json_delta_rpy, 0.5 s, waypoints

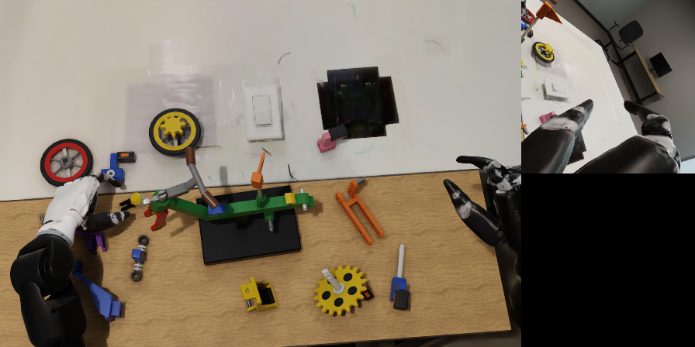R 409 -272 324, 72 68 -15, 49 -36 79, 30, tips 15 86 170, 14 133 189, 6 91 124, -8 97 116, -31 110 118. L 522 215 43, 13 -63 -76, 98 20 0, 47, tips -12 89 164, -13 156 171, -3 110 116, 11 112 111, 35 114 109. Camera 139 15 1118, 35 -4 -94, -12 -99 0

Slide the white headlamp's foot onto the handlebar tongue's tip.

{"right": {"position": {"x": 0.0, "y": 0.0, "z": 0.1}, "rotation": {"roll": 0.0, "pitch": -0.1, "yaw": 0.0}, "grip": 0.37, "thumb": {"thumb_x": -0.1, "thumb_y": 0.8, "thumb_z": -0.3}, "index": {"index_x": 0.0, "index_y": -0.2, "index_z": 0.0}}, "left": {"position": {"x": 7.8, "y": -23.7, "z": -22.5}, "rotation": {"roll": -0.4, "pitch": -0.5, "yaw": -0.2}, "thumb": {"thumb_x": 0.1, "thumb_y": 0.6, "thumb_z": -0.1}, "index": {"index_x": 0.1, "index_y": -0.7, "index_z": 0.0}}}
